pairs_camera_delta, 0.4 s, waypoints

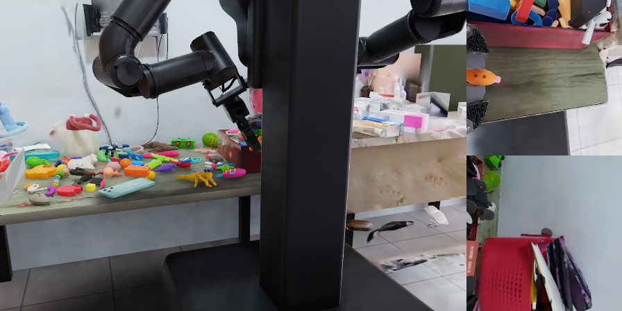R 226 -257 1438, -43 5 90, 90 -10 43, 82. L 64 -25 1283, 42 80 43, 26 35 -90, 17. Camera 405, 0 -97 -26

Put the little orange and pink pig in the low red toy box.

L: position x=-14 y=-40 z=+9 rotation rx=-9.2 ry=+2.3 rz=-5.9 grip=-14
